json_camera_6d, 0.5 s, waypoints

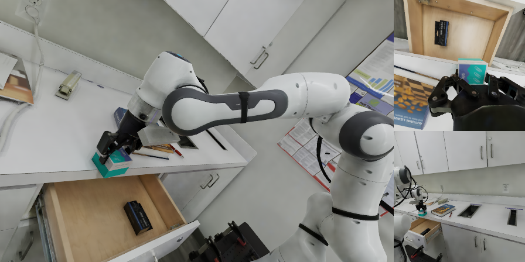R -243 83 556, -58 76 30, -46 0 -89, 70. Camera 404, 58 -75 -30
{"arm": {"position": [-0.243, 0.083, 0.556], "rotation": [0.670, 0.654, -0.352, -0.464, -0.002, -0.886], "gripper": 0.070}}

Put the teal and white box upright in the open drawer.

{"arm": {"position": [-0.210, 0.042, 0.539], "rotation": [0.669, 0.655, -0.351, -0.463, -0.001, -0.886], "gripper": 0.030}}
